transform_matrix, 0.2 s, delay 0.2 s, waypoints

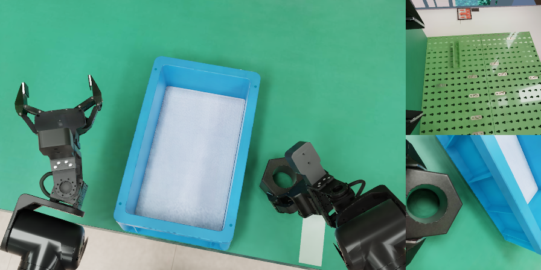R 475 -72 26, 38 45 -81, 76 -65 0, 86. L 519 386 277, 92 34 19, 36 -93 -9, 107. Camera 136 44 1078, 37 7 -93, 19 -98 0
right matrix: 0.523 0.764 0.378 0.475 0.618 -0.646 0.448 -0.072 0.586 -0.001 -0.810 0.026; gripper: 0.086
left matrix: -0.142 0.360 0.922 0.519 -0.149 -0.929 0.340 0.386 0.979 -0.089 0.185 0.277; gripper: 0.107

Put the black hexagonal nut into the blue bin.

right matrix: 0.521 0.765 0.380 0.475 0.620 -0.644 0.447 -0.072 0.587 0.003 -0.810 0.066; gripper: 0.045
left matrix: -0.142 0.351 0.926 0.519 -0.150 -0.932 0.330 0.387 0.978 -0.092 0.185 0.276
